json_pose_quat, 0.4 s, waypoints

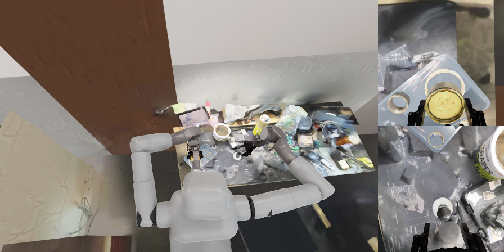R 368 -312 137, 7 33 -94, 98 -20 0, 51. L 363 -2 80, -13 1 -99, 3 100 0, 64. Camera -94 43 1344, 49 -1 -87, -7 -100 -2
{"right": {"position": [0.368, -0.312, 0.137], "rotation": [0.109, -0.764, -0.622, -0.134], "gripper": 0.051}, "left": {"position": [0.363, -0.002, 0.080], "rotation": [0.067, -0.015, -0.998, -0.003], "gripper": 0.064}}

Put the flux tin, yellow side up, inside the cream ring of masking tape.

{"right": {"gripper": 0.050}, "left": {"position": [0.362, -0.001, 0.053], "rotation": [0.069, -0.014, -0.997, -0.004], "gripper": 0.056}}
